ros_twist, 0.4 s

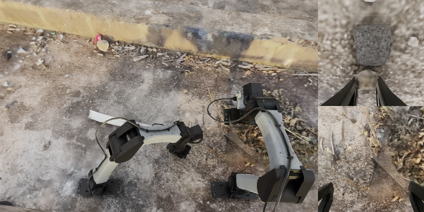R 264 -315 204, 33 0 -94, 1 -100 0, 97. L 165 -58 22, -2 0 -100, -50 -86 1, 26. Camera -166 5 941, 56 4 -83, 3 -100 -3

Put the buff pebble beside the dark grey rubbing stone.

right_twist: {linear: {x: 0.000, y: 0.000, z: 0.000}, angular: {x: 0.00, y: 0.00, z: 0.00}}
right_gripper: {position: 0.098}
left_twist: {linear: {x: 0.000, y: 0.000, z: 0.000}, angular: {x: 0.00, y: -0.02, z: -0.01}}
left_gripper: {position: 0.038}
